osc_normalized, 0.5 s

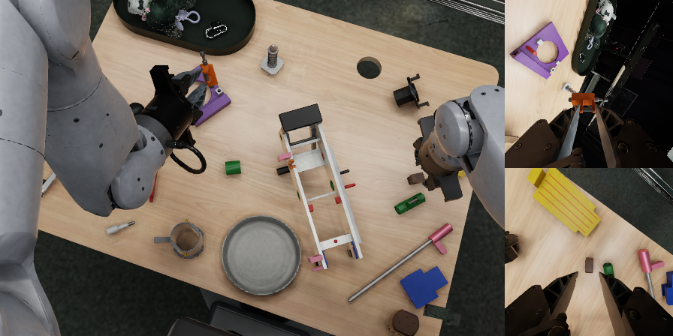R 435 -177 52, 0 0 -100, -85 -53 0, 32. L 430 223 165, 88 -15 -44, 46 39 80, 23. Camera 93 23 937, 27 9 -96, 33 -95 0

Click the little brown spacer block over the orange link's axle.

[-0.009, -0.005, -0.007, -0.005, 0.006, -0.003, 0.19, -0.041, -0.127, 0.029, -0.308, -0.003, 0.445, 1.00]
